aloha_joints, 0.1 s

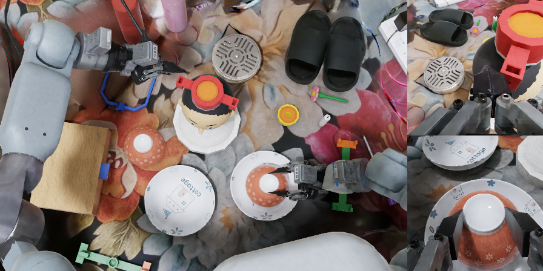R joints -74 37 -10 88 12 11 -34, 243 -141 100, 19 74 -64, 97 -26 -1, 46. L joints 11 -63 29 -51 -22 -9 78, 516 18 282, -18 -81 -55, -98 22 0, 0. Camera 118 64 1436, 21 -5 -98, -24 -97 0
[0.199, -1.095, 0.503, -0.882, -0.382, -0.151, 1.357, 0.00, -1.285, 0.647, -0.174, 1.542, 0.217, 0.193, -0.586, 0.45]

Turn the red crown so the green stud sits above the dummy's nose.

[0.212, -1.050, 0.544, -0.949, -0.409, -0.131, 1.304, 0.00, -1.285, 0.647, -0.174, 1.542, 0.217, 0.193, -0.586, 0.00]
